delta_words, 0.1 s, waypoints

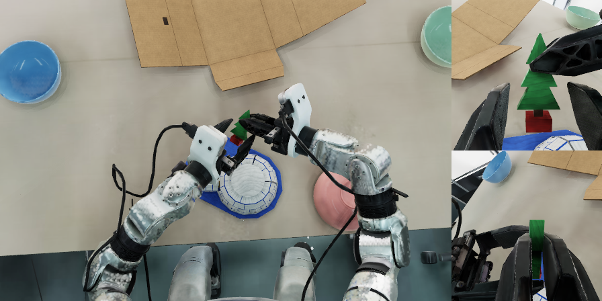R 36 705 212, -84 36 42, 55 60 58, 9. L 27 717 200, 63 24 74, 78 -19 -60, 48. Camera 826, 0 98 22, 100 0 0

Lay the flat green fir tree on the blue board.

R left 1 up 1 tipaway 0 close 9 L up 2 away 2 tipaway 1 close 48
